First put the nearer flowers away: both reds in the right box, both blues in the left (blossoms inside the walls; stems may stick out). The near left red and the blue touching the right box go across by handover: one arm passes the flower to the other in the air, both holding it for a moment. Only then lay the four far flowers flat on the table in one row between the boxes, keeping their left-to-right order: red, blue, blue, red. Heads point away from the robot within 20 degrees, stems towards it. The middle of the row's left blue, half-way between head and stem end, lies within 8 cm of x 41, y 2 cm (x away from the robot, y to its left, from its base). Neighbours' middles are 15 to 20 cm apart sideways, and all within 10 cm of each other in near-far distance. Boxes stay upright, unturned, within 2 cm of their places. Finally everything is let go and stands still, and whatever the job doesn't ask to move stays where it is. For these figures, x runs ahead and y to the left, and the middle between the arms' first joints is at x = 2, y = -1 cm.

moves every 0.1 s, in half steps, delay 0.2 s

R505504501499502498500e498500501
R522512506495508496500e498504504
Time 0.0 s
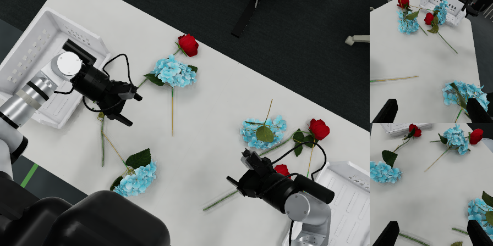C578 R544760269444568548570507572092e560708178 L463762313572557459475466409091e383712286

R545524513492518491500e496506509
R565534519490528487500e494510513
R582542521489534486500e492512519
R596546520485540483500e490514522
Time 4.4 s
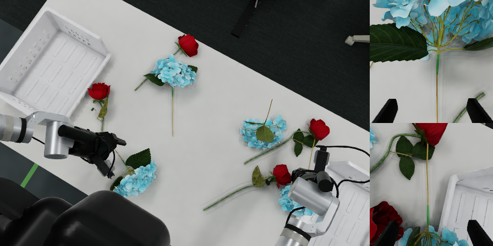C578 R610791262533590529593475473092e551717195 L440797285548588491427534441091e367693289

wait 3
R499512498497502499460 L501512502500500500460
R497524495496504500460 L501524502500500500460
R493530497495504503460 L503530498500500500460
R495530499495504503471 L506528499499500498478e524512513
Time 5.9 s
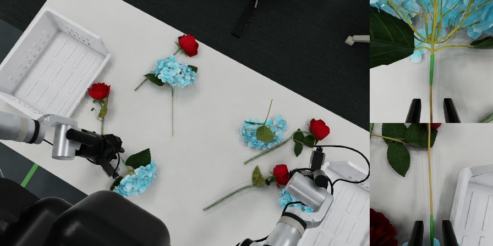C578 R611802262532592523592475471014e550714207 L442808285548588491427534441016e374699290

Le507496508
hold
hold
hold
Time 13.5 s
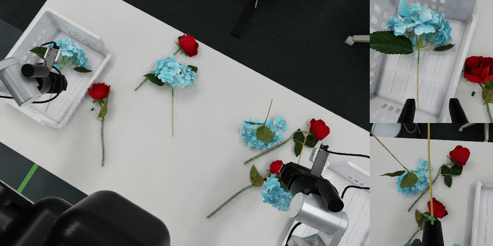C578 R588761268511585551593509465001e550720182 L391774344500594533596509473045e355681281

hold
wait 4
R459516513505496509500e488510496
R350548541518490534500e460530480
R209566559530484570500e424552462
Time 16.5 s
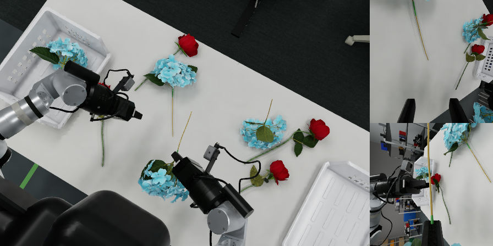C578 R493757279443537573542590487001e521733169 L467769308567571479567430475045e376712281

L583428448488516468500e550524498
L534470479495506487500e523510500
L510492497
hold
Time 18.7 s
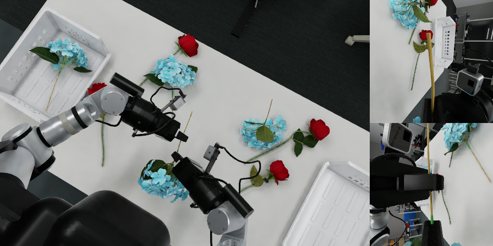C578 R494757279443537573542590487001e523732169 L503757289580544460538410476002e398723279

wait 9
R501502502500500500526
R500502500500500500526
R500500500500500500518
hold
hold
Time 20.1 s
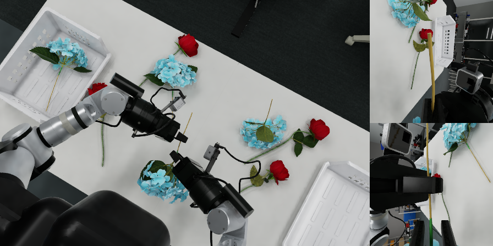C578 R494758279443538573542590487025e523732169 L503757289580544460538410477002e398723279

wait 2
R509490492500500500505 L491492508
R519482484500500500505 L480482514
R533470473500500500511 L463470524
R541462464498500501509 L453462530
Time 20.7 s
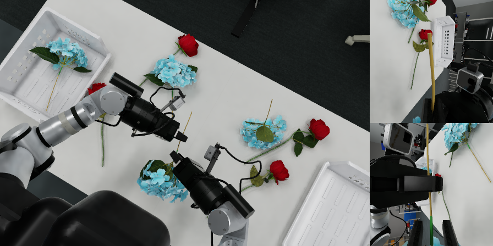C578 R495755278443537573542590487029e525731167 L501755290580544460537410477002e396722280

R548458460499502498514 L447458536
R548460460499500498510 L447456536
R547436465486500492505 L438444544511490510499
R551412472470502485500 L426434551519480516499
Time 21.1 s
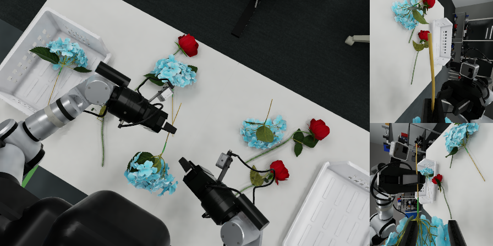C578 R504746270443537573541590487046e531727163 L492746296580544460537410477002e388717282

R532408488485498483500 L421428554526478517499
R514424501501498490500 L420430553527478519499
R501460502 L451458531516488511499
R501486502 L481488511505496504499
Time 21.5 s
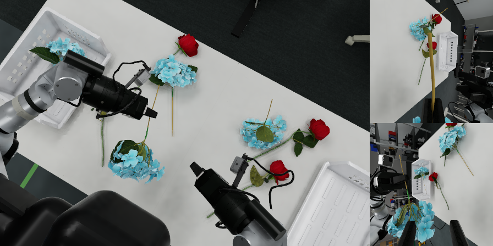C578 R510732267446549568546585475046e542722163 L479734305580556477550418472002e377710284

L496502500
hold
hold
hold
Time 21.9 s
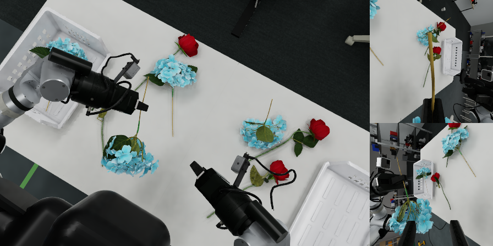C578 R510729267446549568547585476046e544721164 L475730308579559482553421470002e371704284

L487514529507494503499e493498497
L444550601524476509499e476490487
L370592687544456523499e453480472
L278618737560448541499e441470463
L341574644537468531499e462480476
L296562631539470542499e461474474
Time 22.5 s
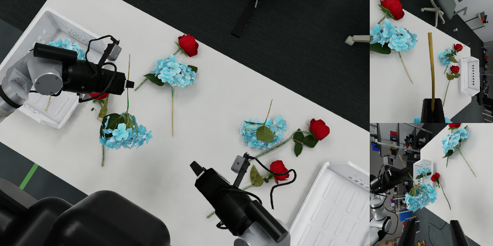C578 R510729267446549568547585476046e544721164 L457742335572568513568435465002e366702281

L204554660560470565499e452460466
L271540604536476548499e464468475
L293514563529486548499e472472480
L275496564535492558499e472468480
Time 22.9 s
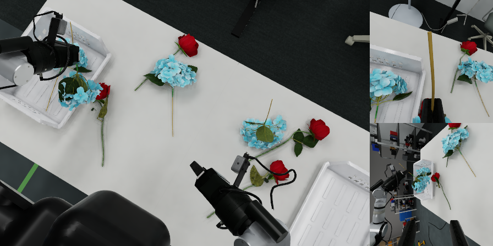C578 R510729267446549568547585476046e544721164 L411755365540576551591475466002e357696276

L304494543523490549499e476472484
L421496512507496519499e491488493
L483498503
hold
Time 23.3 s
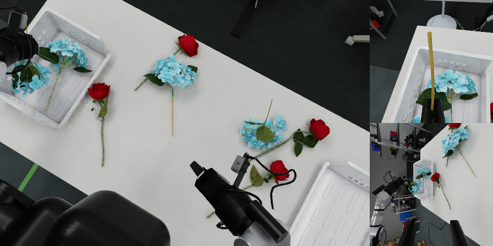C578 R510729267446549568547585476046e544721164 L375755375513574566595510470002e353691272

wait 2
L500512500
L500524500
L502532499
L503530501
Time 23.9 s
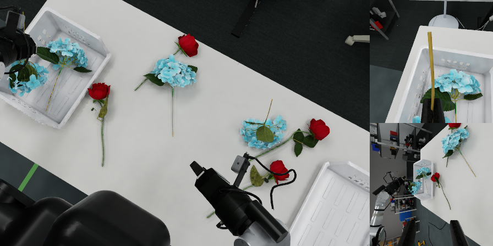C578 R510729267446549568547585476046e544721164 L373756375512574567595511470002e353691272

L503524501
L505524501
L504528500
L504532500
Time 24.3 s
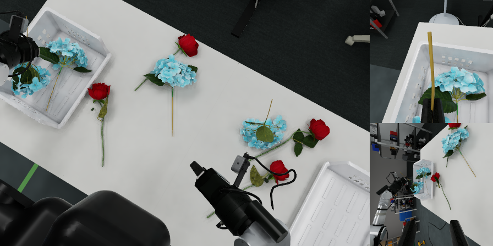C578 R510729267446549568547585476046e544721164 L373761375512574567595511470002e355695273

L503532501
L505524501
L507518500
L505516501
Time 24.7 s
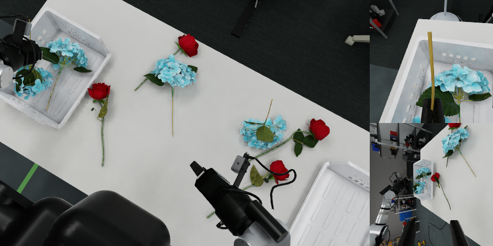C578 R510729267446549568547585476046e544721164 L373767375512574567595512470002e356698273

L504510500500500500525
L504504500500500500525
L504502500500502500517
hold
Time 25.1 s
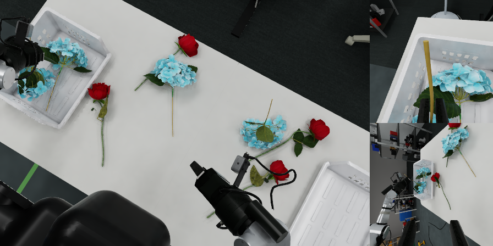C578 R510729267446549568547585476046e544721164 L373769375512574567595512470024e358699273

hold
hold
hold
L500488493
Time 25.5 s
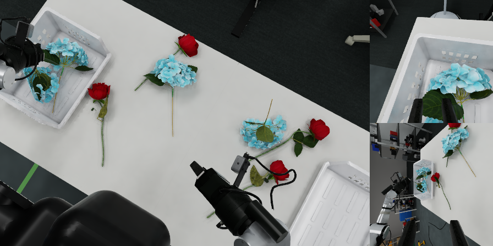C578 R510729267446549568547585476046e544721164 L373770375512574567595512470026e357699273

L498474485
L489444467500500500512
L486422450500500500512
L482414443499502503515
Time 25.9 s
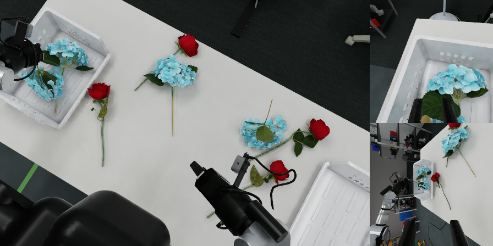C578 R510729267446549568547585476046e544721164 L374764372513573567595510470031e354695270

L481416441500502504509
L513420436483500503505
L543426432469498502500
L538450466480502502500
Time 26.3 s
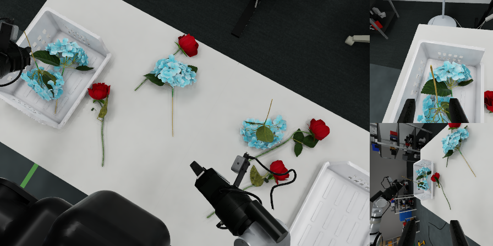C578 R510729267446549568547585476046e544721164 L373747360513577563595508471045e346684262

L511484491495504503500
L495502496
L498502497
hold
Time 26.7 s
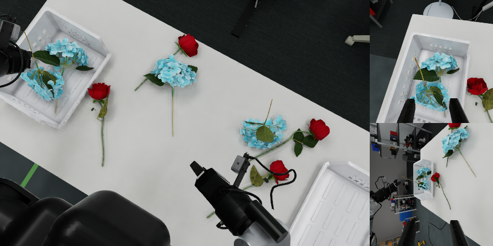C578 R510729267446549568547585476046e544721164 L378741356513582557595507469045e344677262

hold
L497510495497498499500e501506497
L491538482493492500500e501520495
L489574462487484498500e504540488
L494608443481480500500e509560483
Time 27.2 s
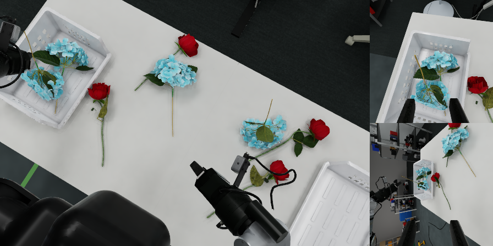C578 R510729267446549568547585476046e544721164 L377744354511583555596506471045e345680261

L511630428478478499500e518576483
L535644414476476498500e527588484
L564648404476480498500e537594485
L595642401477484497500e548598487
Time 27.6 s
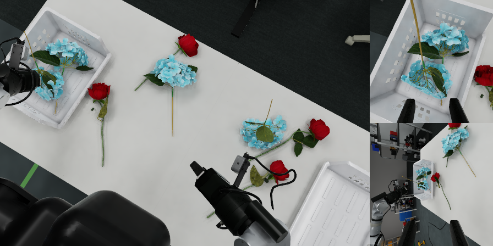C578 R510729267446549568547585476046e544721164 L376765342503589545599505485045e347690259

L621626402482488497500e559596490
L638606408486494497500e566590493
L648582416491498493500e570580496
L645558430496500493500e568566497
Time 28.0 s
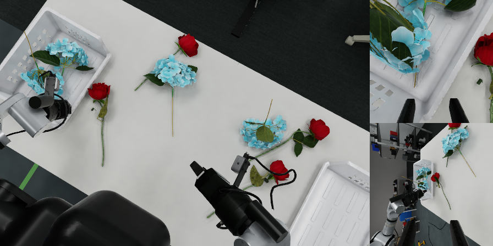C578 R510729267446549568547585476046e544721164 L393792323497595532600504497045e357709256

L628536442e561552501
L601520458500504496500e549538501
L566508477e531522500
L530502491e513510499
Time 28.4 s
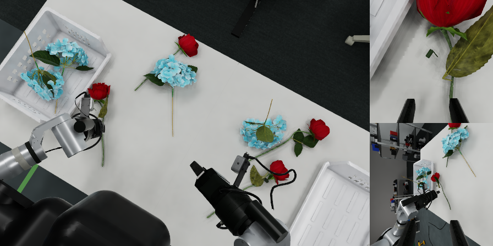C578 R510729267446549568547585476046e544721164 L418804309499596529600501498045e368721256

L509500499
hold
hold
hold
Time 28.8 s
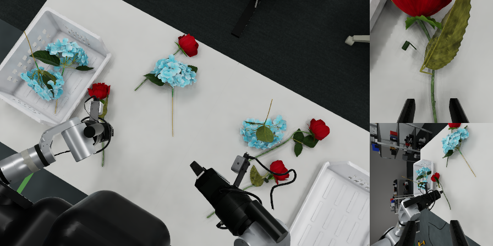C578 R510729267446549568547585476046e544721164 L424804307501596529600500497045e372723256

R503508501497500499500e502500503
R508526502491504496500e503500505
R516554507484508493500e501502506
R522578506479510492500e499504510
R530600503472514489500e497504511
R534618498469516483500e498506513
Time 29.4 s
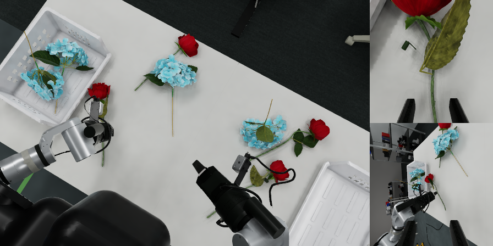C578 R513736268451556566548581467046e544721165 L424804307501596529600500497045e372723255

R538630489466516478500e498506515
R542636477462516476500e498506515
R546634468462514471500e497506518
R548630460463514469500e497506518
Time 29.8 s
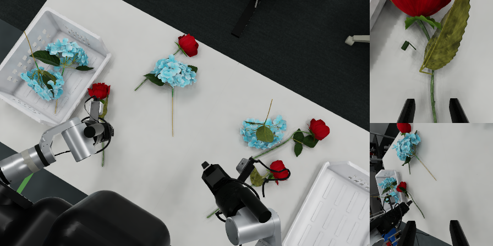C578 R521761266467576556553564444046e544722167 L424804307501596529600500497045e372723255

R551622453466512467500e496506516
R553608448470510465500e497506514
R553592448472508465500e497506514
R550576451477504465500e497506514
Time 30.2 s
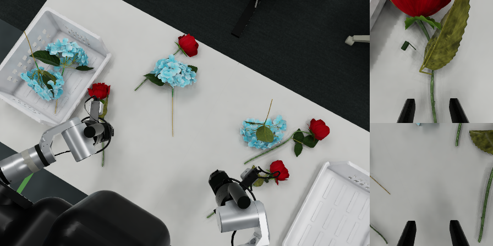C578 R534790256496594534557529424046e543723171 L424804307501596529600500497045e372723256

R547558458481502467500e497504511
R538542466486502473500e499504510
R529528478490500480500e498502508
R515518486494500490500e499502505
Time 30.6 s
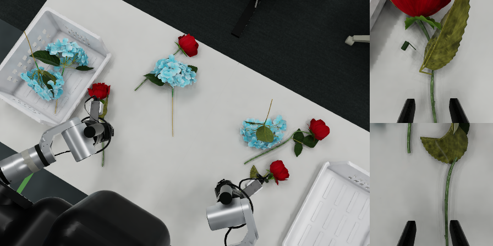C578 R544802247519596520559505419046e543724173 L424804307501596529600500497045e372723256

R505506497e499502503
hold
hold
hold
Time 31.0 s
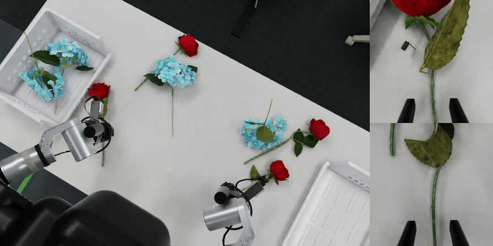C578 R546804245524596517559500419046e543724174 L424804307501596529600500497045e372723255

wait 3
R503512501500500500491 L500512504502500499490
R505524501500500500491 L500522507502500499490
R504524500500500500494 L499522503500500500494
R504524502500498500492 L500522504500500500493
R503526505500498500493 L501526506500500500494
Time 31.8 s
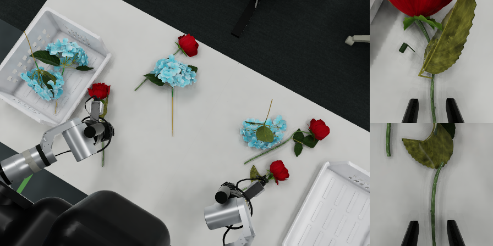C578 R547807246524596517559500419038e542725175 L424807308501595530600500497036e373724256

R503528505 L500528507
R502520503 L501520506
R501510502500500500469 L501510502498500501469
R499502503500500500469 L500502500500500500469
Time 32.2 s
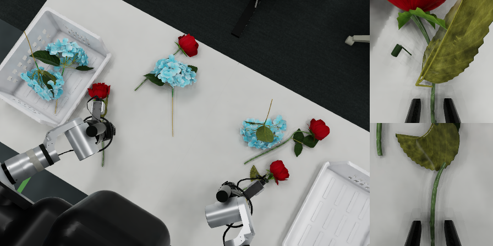C578 R548812246524595517559500419032e541726176 L424812309501595530600500497031e375725256

R497500502500500500482 L502500499500500500484
hold
hold
hold
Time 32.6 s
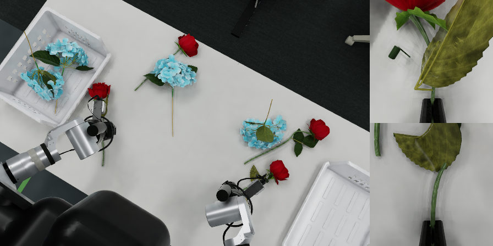C578 R549812247524595517559500419005e541726177 L424812310501595530600500497004e375725256

R498486501 L499486498
R498470501 L499470498
R502448499 L496448500
R502434496 L494434501
R539426484491512501497 L497430502
R572424469479522501497 L497432502
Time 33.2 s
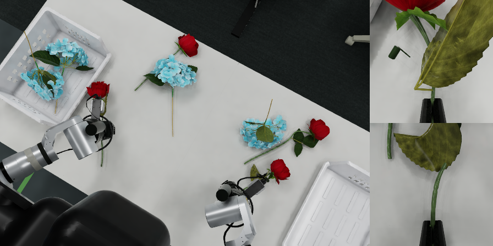C578 R548805247524596517559500419004e543724176 L425805309501596529600500497004e373724257

R560450483486516497497 L497460502
R521480504 L497488502
L495502499
L496500498
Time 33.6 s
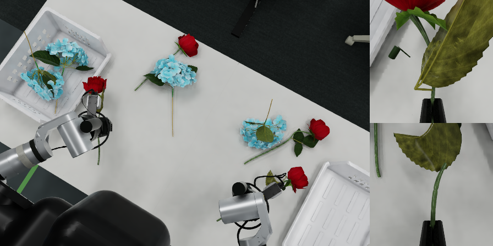C578 R557794243525597506551492414004e549720176 L425794310501595530600500497004e370721258

L496500498
L496500498
hold
hold
hold
